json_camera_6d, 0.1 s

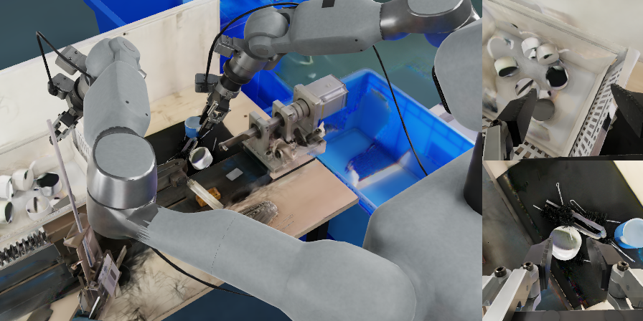R -93 -81 1394, -47 64 61, -6 -71 70, 37. L -393 -65 1282, -52 40 76, 41 -66 63, 74. Camera 1077, 0 -69 -72
{"right": {"position": [-0.093, -0.081, 1.394], "rotation": [-0.880, -0.290, -0.376, -0.062, -0.715, 0.697], "gripper": 0.037}, "left": {"position": [-0.393, -0.065, 1.282], "rotation": [-0.746, -0.641, -0.180, 0.413, -0.658, 0.629], "gripper": 0.074}}

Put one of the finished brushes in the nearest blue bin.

{"right": {"position": [-0.097, -0.076, 1.404], "rotation": [-0.895, -0.246, -0.373, -0.090, -0.719, 0.689], "gripper": 0.036}, "left": {"position": [-0.393, -0.065, 1.282], "rotation": [-0.747, -0.641, -0.179, 0.414, -0.658, 0.629], "gripper": 0.075}}
